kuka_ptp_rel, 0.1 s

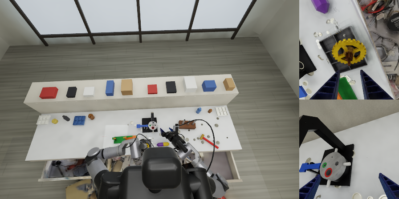R joints 1 -39 27 -120 -12 30 -38, 408 -135 110, 81 38 -45, 14 -87 -47, 95. L joints -42 42 -56 -131 40 92 121, 265 67 97, 17 -19 -97, -89 39 -23, 36. Camera 31 19 1317, 49 -2 -87, -5 -100 0

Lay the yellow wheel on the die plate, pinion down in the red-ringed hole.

R: GRIP(96.1)
L: PTP_REL {A1 0.22, A2 -0.66, A3 -0.86, A4 1.66, A5 -1.12, A6 -1.16, A7 0.52}
L: GRIP(30.6)
